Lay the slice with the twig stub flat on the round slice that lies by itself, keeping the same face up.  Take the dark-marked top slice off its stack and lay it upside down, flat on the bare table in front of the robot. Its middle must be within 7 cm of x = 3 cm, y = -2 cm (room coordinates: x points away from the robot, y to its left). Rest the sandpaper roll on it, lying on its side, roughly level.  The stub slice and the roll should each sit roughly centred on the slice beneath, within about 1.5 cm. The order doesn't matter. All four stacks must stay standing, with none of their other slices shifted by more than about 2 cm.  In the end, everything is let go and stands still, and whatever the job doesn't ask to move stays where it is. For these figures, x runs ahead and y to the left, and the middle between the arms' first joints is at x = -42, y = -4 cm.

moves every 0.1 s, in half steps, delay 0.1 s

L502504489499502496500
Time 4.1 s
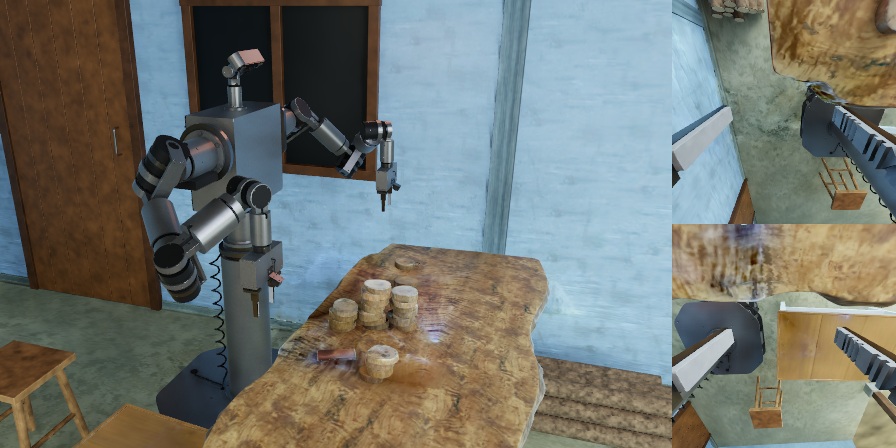C519 R456677595500600499464499407078e409632566 L551676796502600500466501406078e525632847

L500510477498504494500
L505518451495510487500e506492498
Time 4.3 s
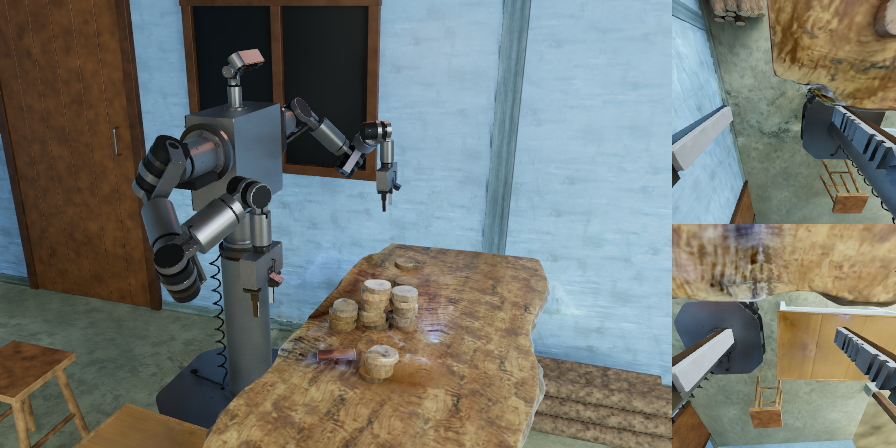C519 R456677595499600499464499407078e409632566 L552676796503600500466501406078e525631846

L507526427491514480500e508496493
L511534409487518475500
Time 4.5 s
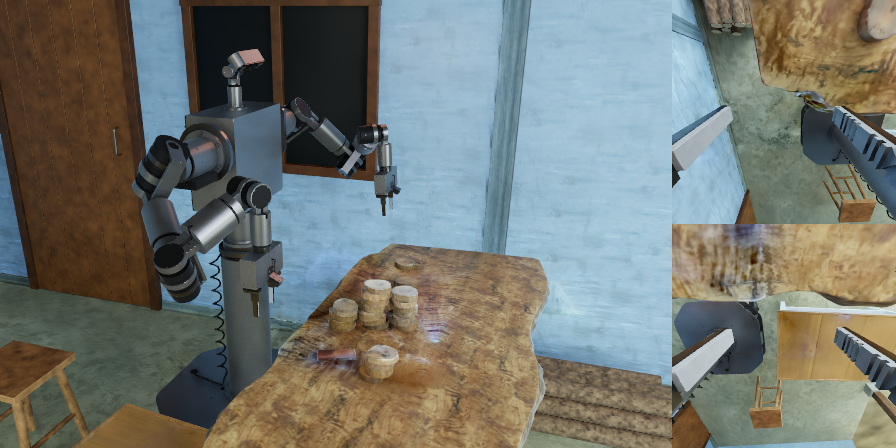C519 R456677595499600499464499407078e409632566 L552678790507600498462501408078e526631845

L512540393485520471500
L510540388483520470500
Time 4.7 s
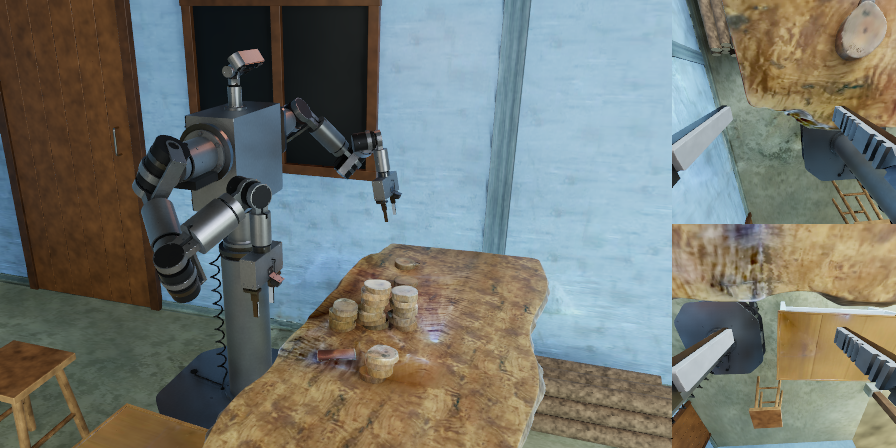C519 R456677595500600499464499407078e409632566 L554682778520598491455501411078e525634842

L510540388481522471500
L512544400485518476500e456570455
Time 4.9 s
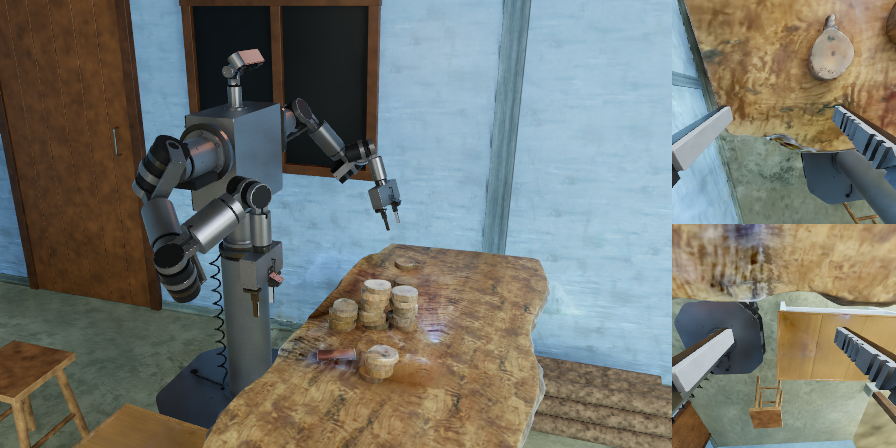C519 R456677595500600499464499407078e409632566 L556686766530594483447501415078e523640838

L514548410486516480500e449572453
L513548431489510487500
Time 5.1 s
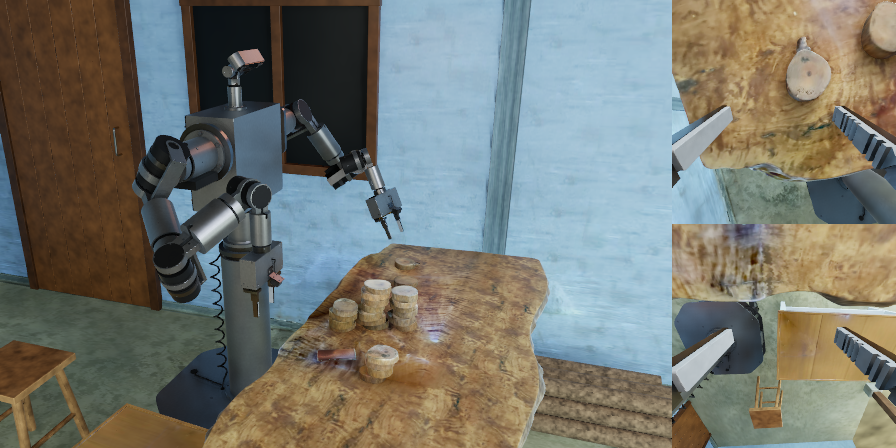C519 R456677595500600499464499407078e409632566 L557691755537590475441502419078e519646833

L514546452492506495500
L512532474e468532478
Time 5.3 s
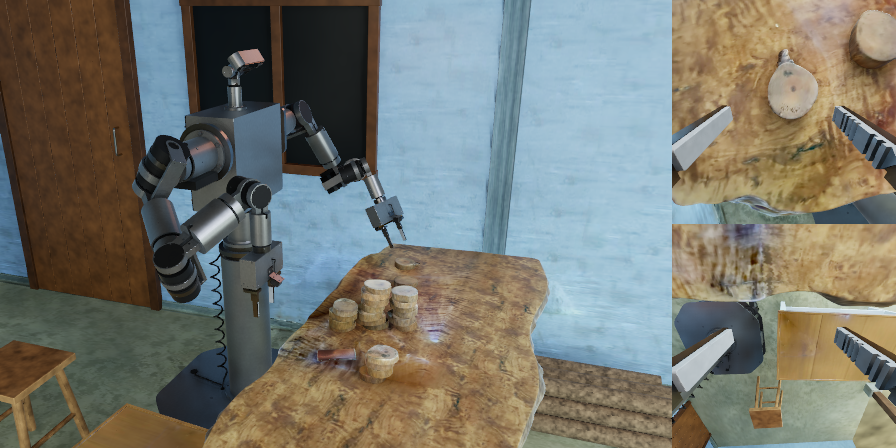C519 R456677595500600499464499407078e409632566 L559695750539587471439502421078e516650831

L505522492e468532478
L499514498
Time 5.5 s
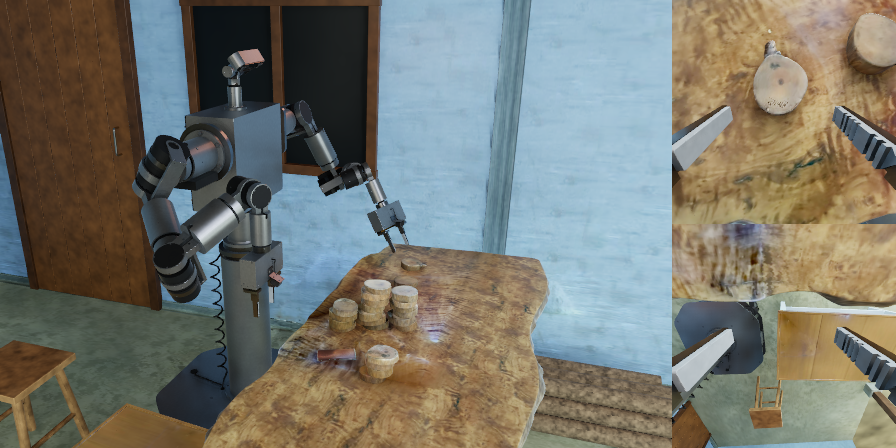C519 R456677595500600499464499407078e409632566 L561698746540586468437501422078e513653828

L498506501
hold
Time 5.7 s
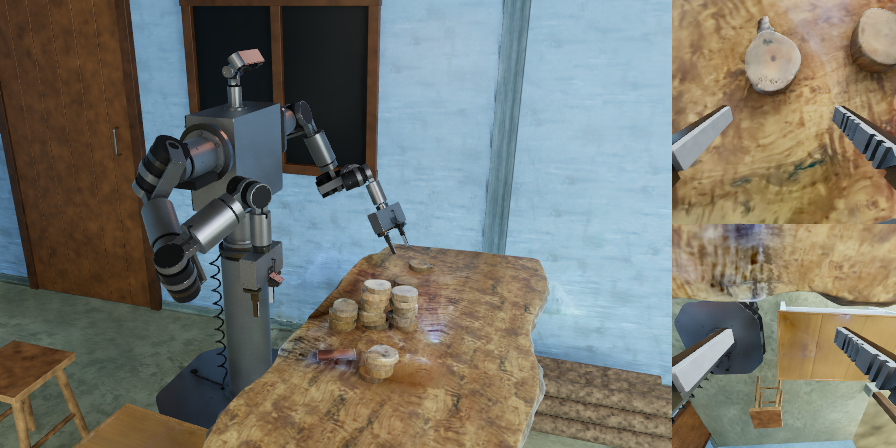C519 R456677595500600499464499407078e409632566 L561699746540586469437501422078e511655827

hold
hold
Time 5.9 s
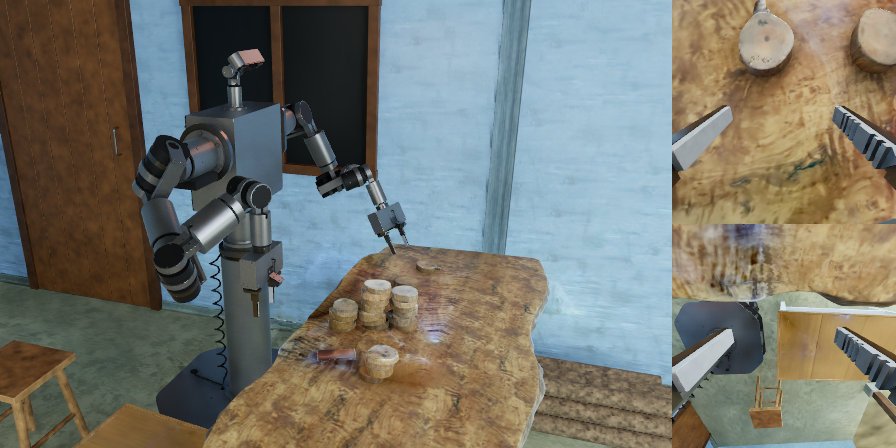C519 R456677595500600499464499407078e409632566 L561699746540586469437501422078e511655827

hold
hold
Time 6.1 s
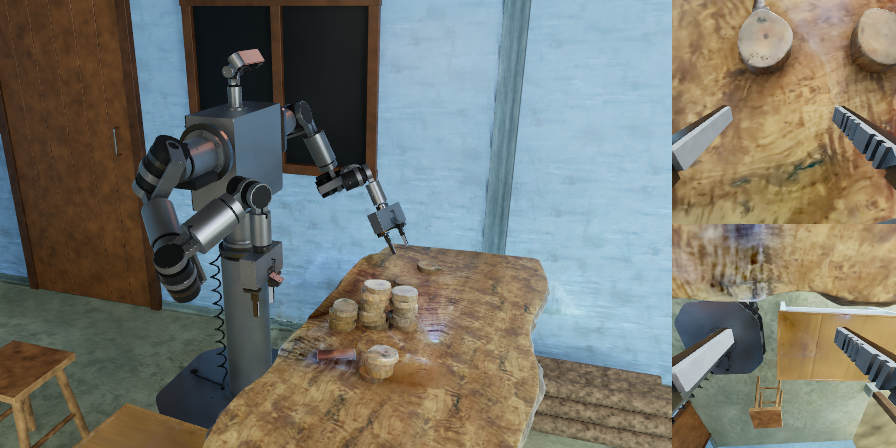C519 R456677595500600499464499407078e409632566 L561699746540586469437501422078e511655827

L510496498
L518490496
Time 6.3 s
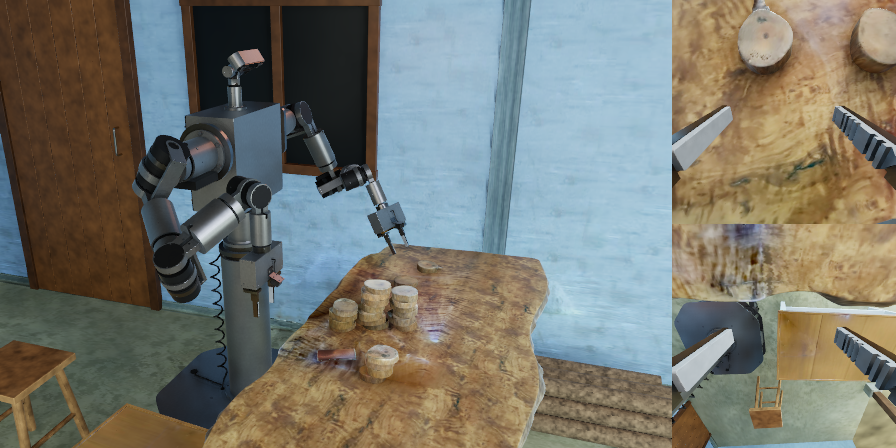C519 R456677595500600499464499407078e409632566 L561699746540586469437501422078e511655827

L536478489
L553470483e519482465
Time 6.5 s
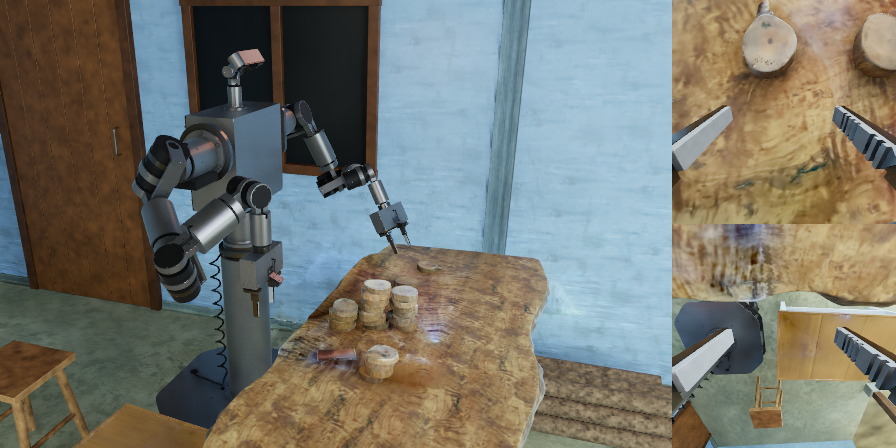C519 R456677595500600499464499407078e409632566 L562699746540587469438501422078e512654827

L557476481e519480463
L552488479
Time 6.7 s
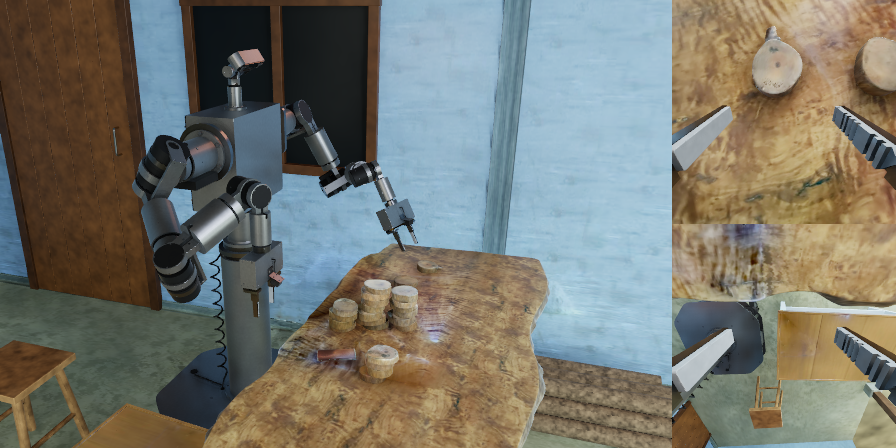C519 R456677595500600499464499407078e409632566 L569695744540587469437501422078e515651823

L541510479
L533530479
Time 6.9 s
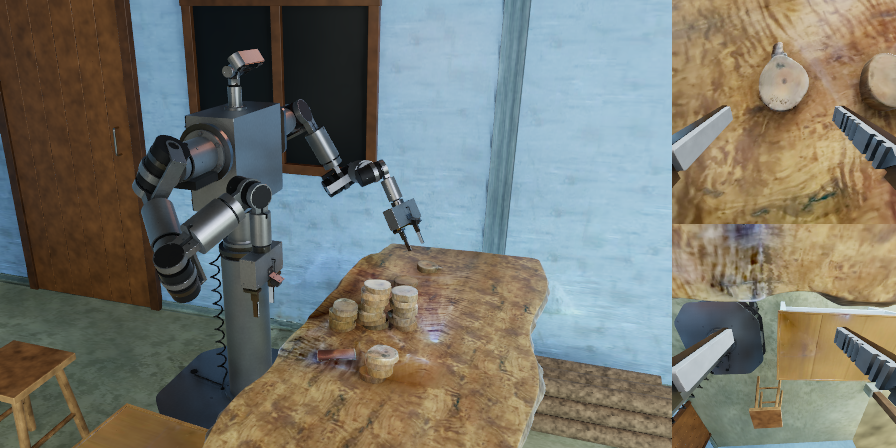C519 R456677595500600499464499407078e409632566 L575695742540587470438501422078e517649820

L525544482
L523548481
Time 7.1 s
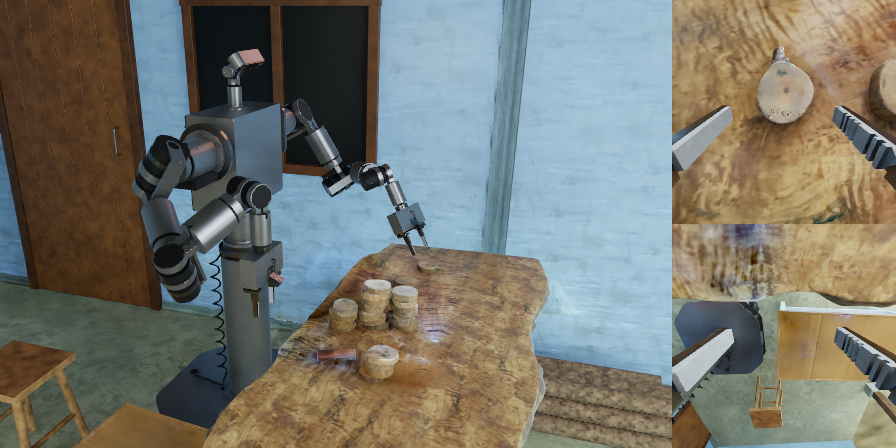C519 R456677595500600499464499407078e409632566 L578699740540587470438501422078e517649818

L517544483
L516536486
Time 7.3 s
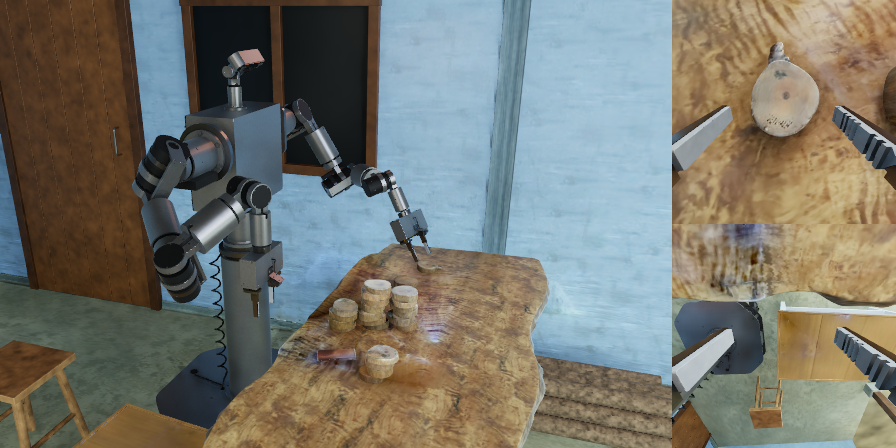C519 R456677595500600499464499407078e409632566 L579703739539587469438501422078e517649816

L515530488
L513526489
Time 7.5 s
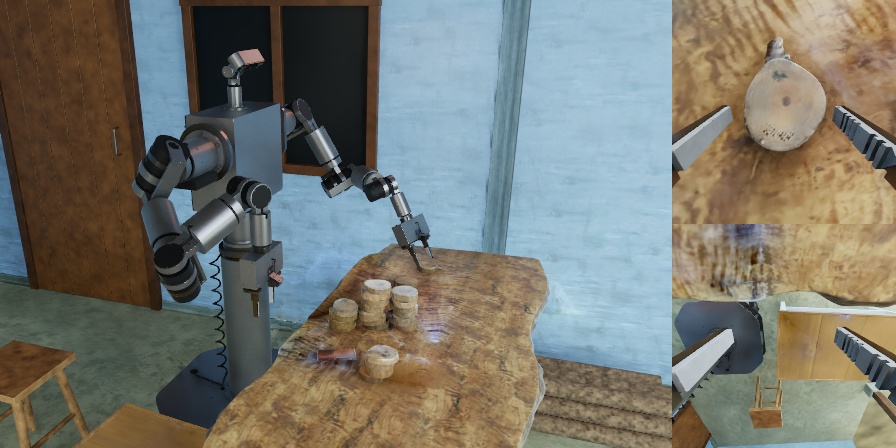C519 R456677595500600499464499407078e409632566 L582708737539587469438501422078e517649813

L508518493
L505510496
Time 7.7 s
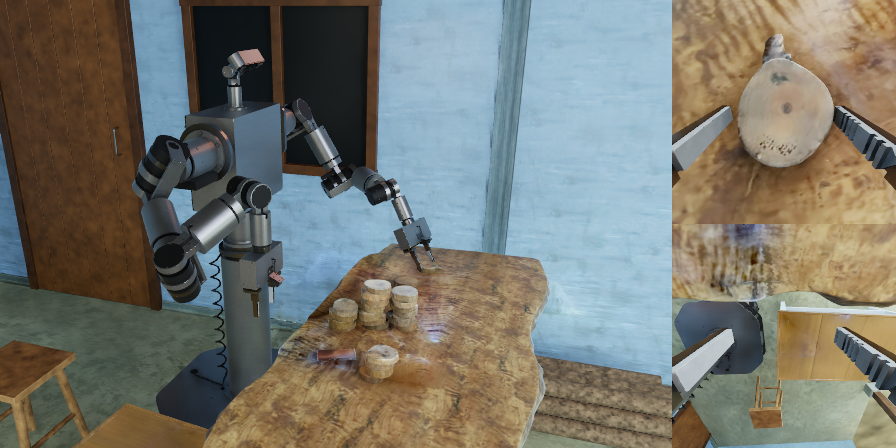C519 R456677595500600499464499407078e409632566 L583710736539587469438501422078e517648812

L504506499500500500473
L502502499500500500473
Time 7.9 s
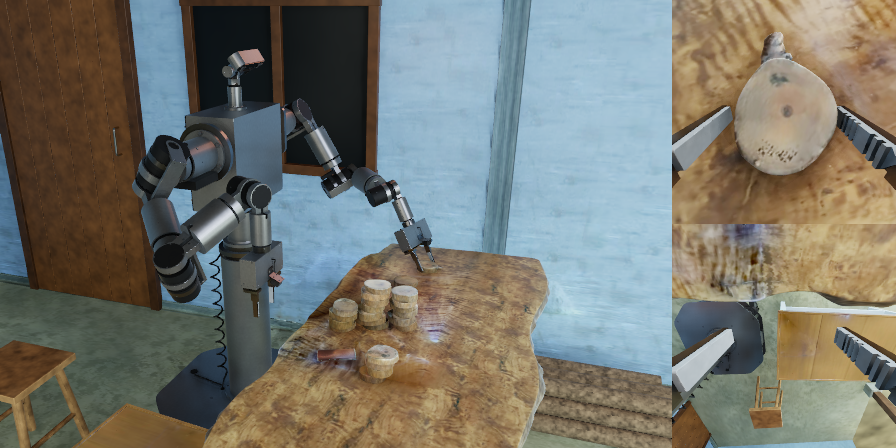C519 R456677595500600499464499407078e409632566 L583711736539587469438501422072e517648811

L500500500500500500485
L500500500500500500485
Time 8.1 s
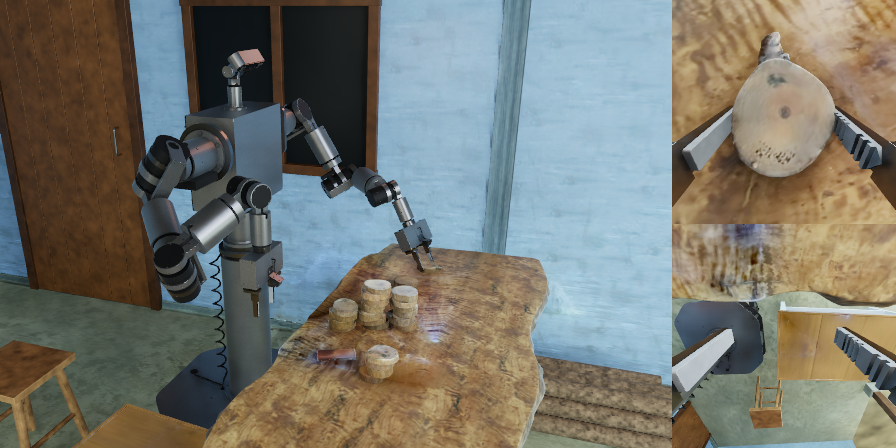C519 R456677595500600499464499407078e409632566 L583711736539587469438501422066e517648811

L500500500500500500485
hold
L497488497
L493476494
L484460478
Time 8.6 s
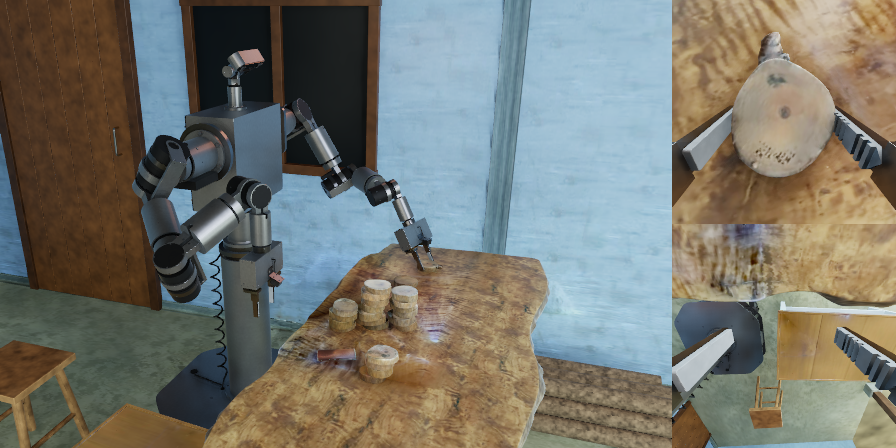C519 R456677595500600499464499407078e409632566 L583710735540586469438501422066e517648811

L475450467
L455464442
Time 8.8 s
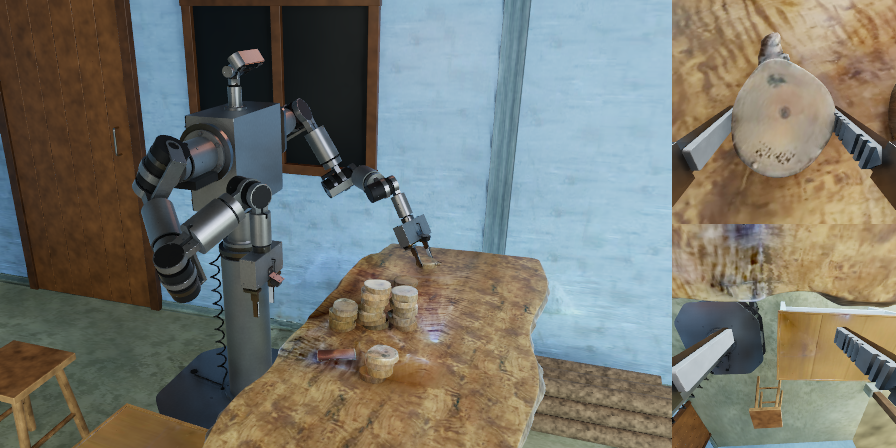C519 R456677595500600499464499407078e409632566 L581705733540587469438500422066e517647809

L440482424
L432492412
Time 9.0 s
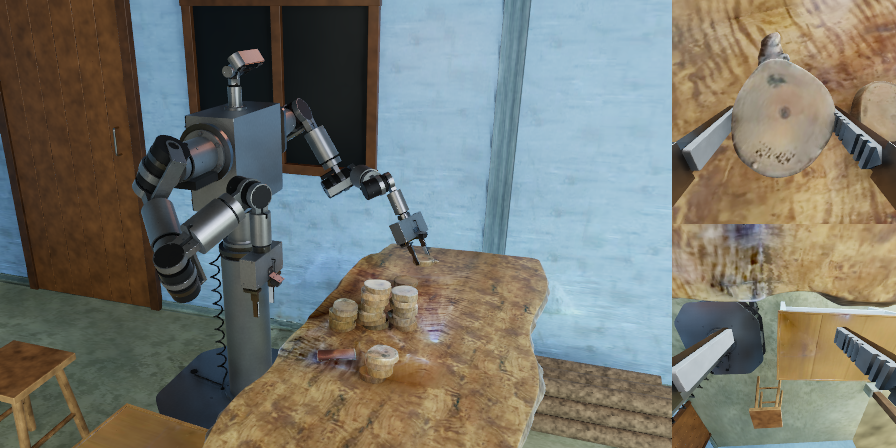C519 R456677595500600499464499407078e409632566 L576701726540586469438501422066e516647805

L432500412
L443508427
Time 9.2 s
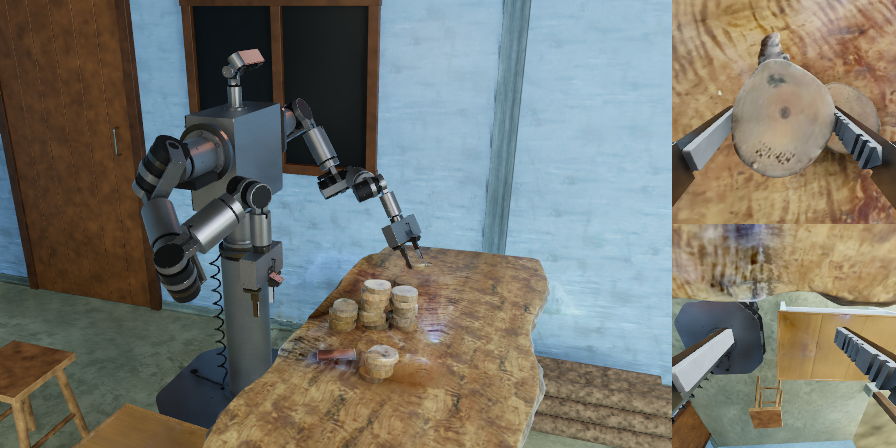C519 R456677595500600499464499407078e409632566 L571701719540586469438500422066e514647800

L455516442
L472522465
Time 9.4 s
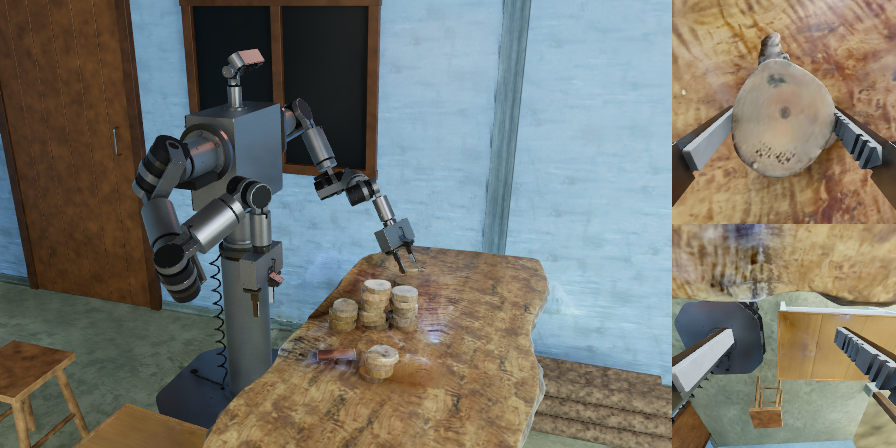C519 R456677595500600499464499407078e409632566 L564702709540586469438501422066e511647792

L485524482
L495518493
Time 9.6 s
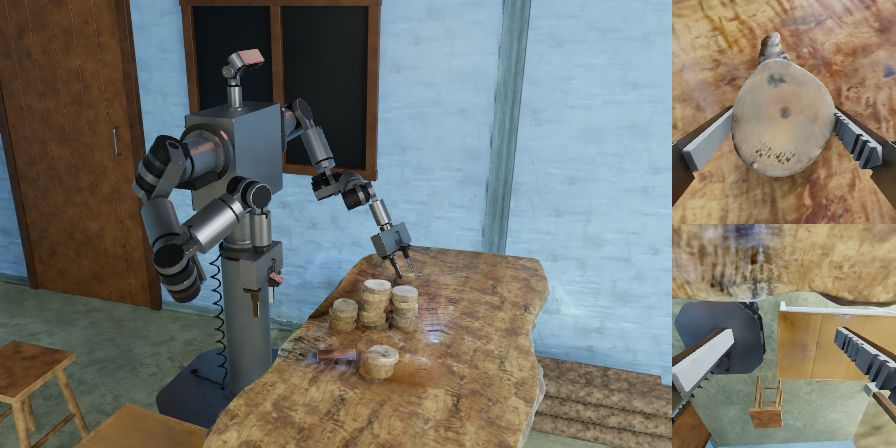C519 R456677595500600499464499407078e409632566 L561705706540586469438501422066e509647789

L497512497
L499506498
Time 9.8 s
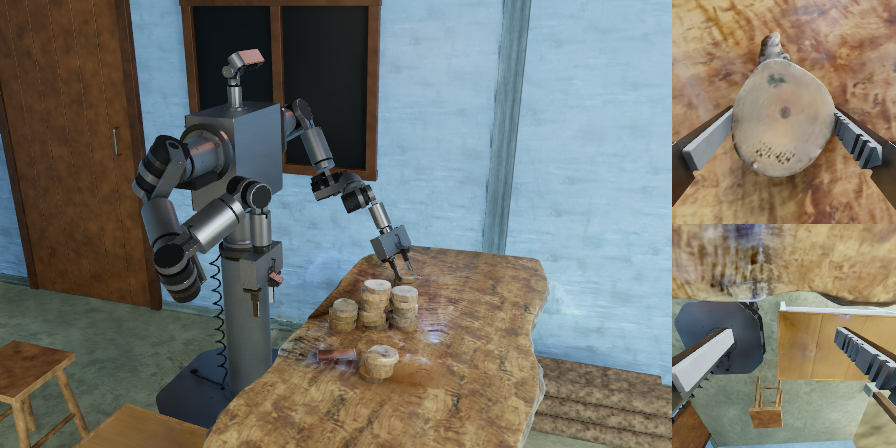C519 R456677595500600499464499407078e409632566 L561707706540586469438501422066e508648789

hold
hold
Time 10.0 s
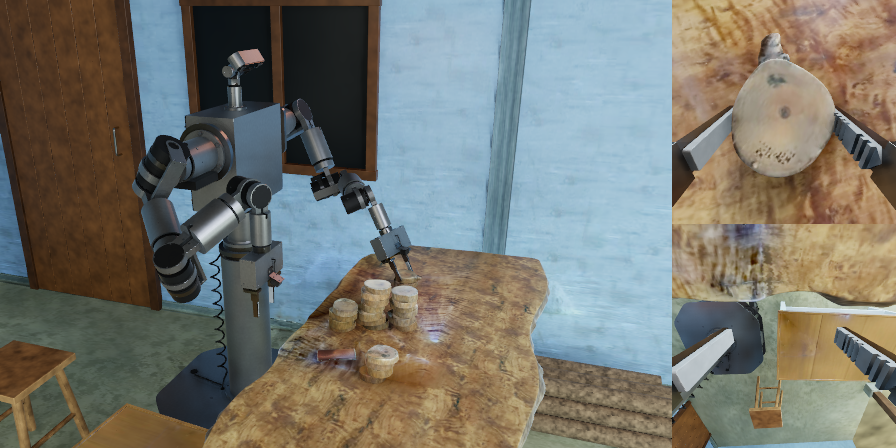C519 R456677595500600499464499407078e409632566 L561707706540586469438501422066e508648789

hold
L500500500500498500514
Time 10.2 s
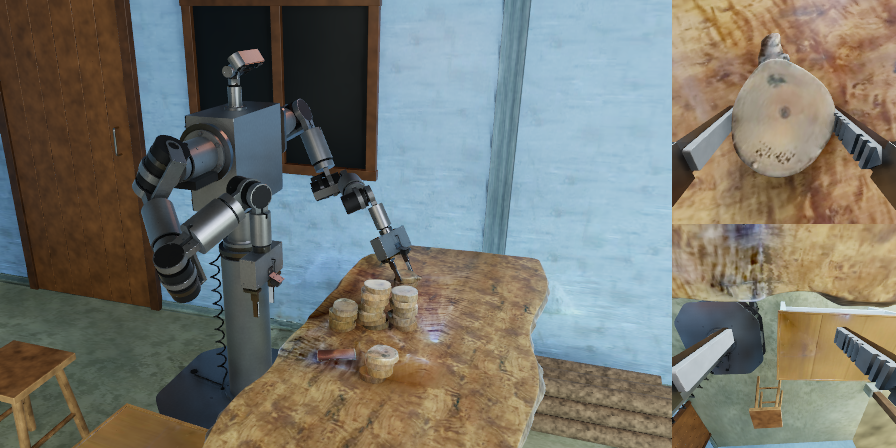C519 R456677595500600499464499407078e409632566 L561707706540586469438501422066e508648789

L500500500500500500513
L500500500500500500508
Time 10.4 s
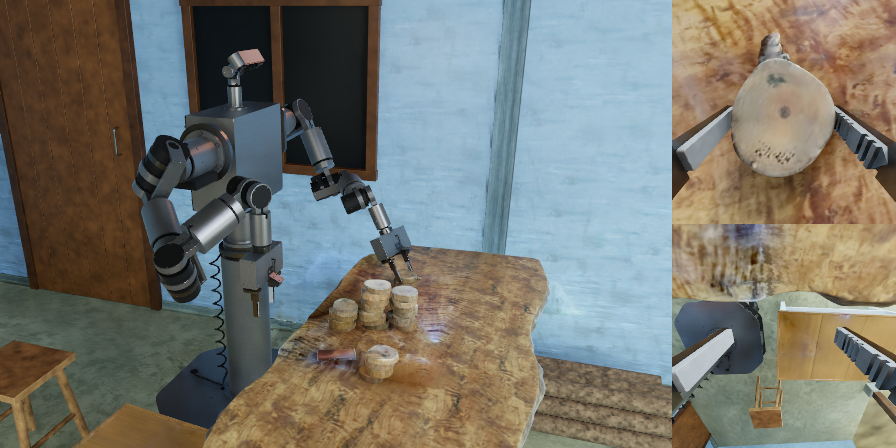C519 R456677595500600499464499407078e409632566 L561707706540586469438501421070e508648789

hold
hold
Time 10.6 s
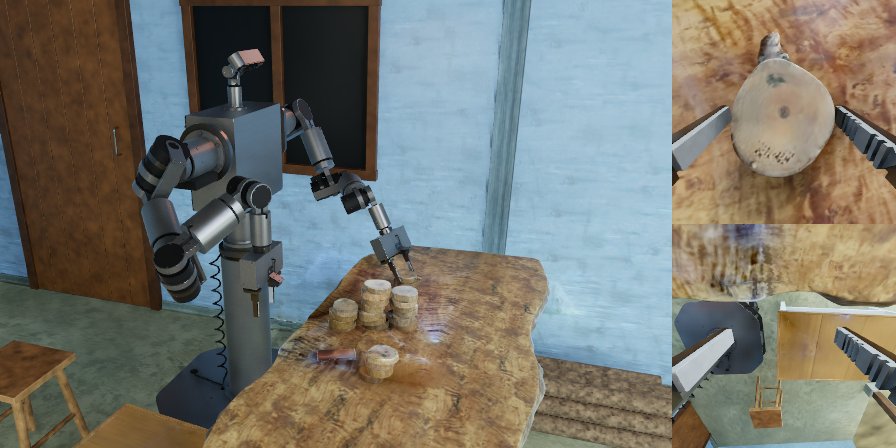C519 R456677595500600499464499407078e409632566 L561707706540586469438501422079e508648789

hold
L496490501
L495480504
L493462511
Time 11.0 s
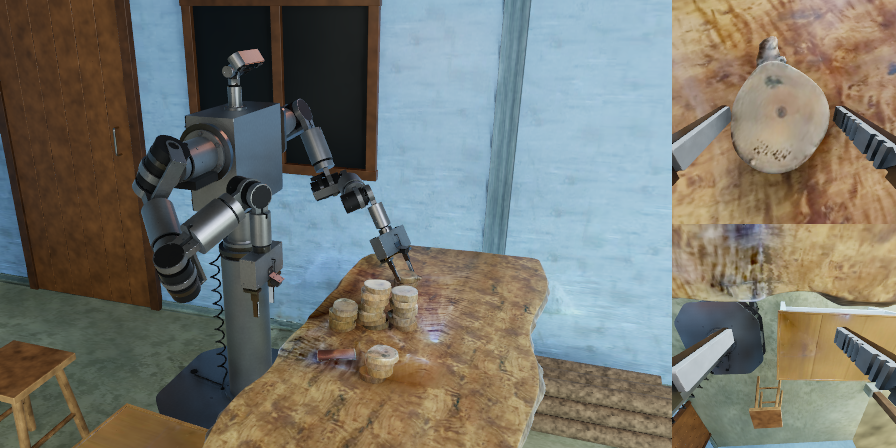C519 R456677595500600499464499407078e409632566 L560705705540586469438500422079e508648789

L492448518
L492450543
